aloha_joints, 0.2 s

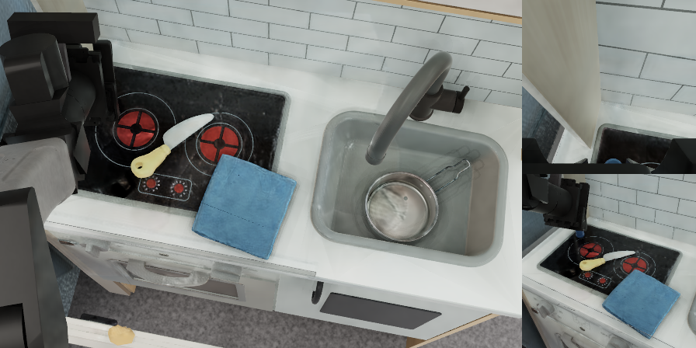R joints 20 109 54 17 9 6, 441 142 96, 79 13 -60, 17 -99 1, 42. Camera 92 -148 905, 32 6 -95, 18 -98 0
[0.357, 1.905, 0.947, 0.305, 0.153, 0.108, 0.57]

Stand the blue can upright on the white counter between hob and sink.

[0.349, 1.922, 0.949, 0.330, 0.143, 0.104, 0.57]
